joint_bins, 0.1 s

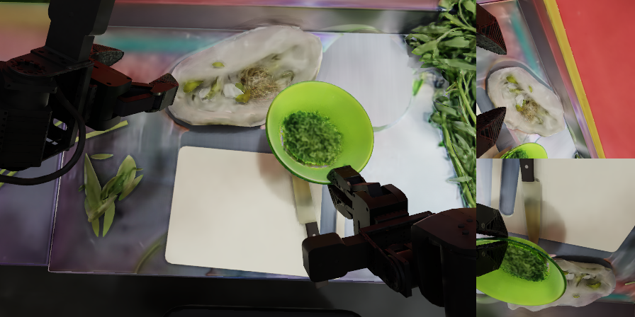R joints -61 -47 103 -142 -16 75 -8, 355 -75 115, 55 28 -79, 78 15 60, 5. L joints -32 63 -24 -124 104 63 41, 469 204 267, 58 -27 -77, -43 -90 0, 69. Camera 172 71 890, 27 1 -96, 3 -100 0

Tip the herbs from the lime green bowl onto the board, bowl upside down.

128 127 128 127 128 124 129 0 128 128 128 128 128 128 128 189
